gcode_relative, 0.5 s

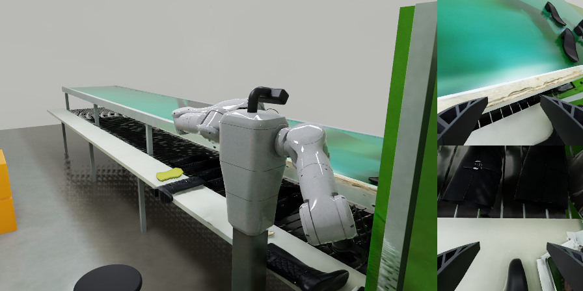R 202 -272 88, 55 -6 -83, -11 -99 0, 89. L 340 89 395, 47 -57 -68, -46 -81 36, 80. Camera -867 -767 785, 65 72 -25, 75 -67 0

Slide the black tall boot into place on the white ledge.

T1 G91 G1 X-2.2 Y-0.2 Z-2.4 A0.5 B1.4 C0.0 S89.3
T2 G91 G1 X7.3 Y-2.3 Z4.1 A0.7 B-0.8 C0.8 S80.0
